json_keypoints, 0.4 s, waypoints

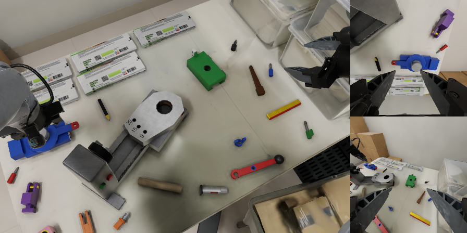R 353 -405 295, 77 30 -56, 37 -93 1, 82. L 555 168 132, 23 -2 -97, 0 100 -2, 59. Camera 117 23 809, 41 -21 -89, -47 -89 0
{"right": {"points": [260.7, -441.0, 362.6, 334.7, -357.8, 294.8, 372.0, -452.7, 295.7]}, "left": {"points": [527.1, 169.9, 248.4, 554.8, 206.9, 130.8, 554.9, 128.1, 132.4]}}

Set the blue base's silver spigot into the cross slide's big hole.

{"left": {"points": [544.7, 207.2, 214.3, 579.2, 243.5, 98.3, 574.3, 164.1, 99.2]}}
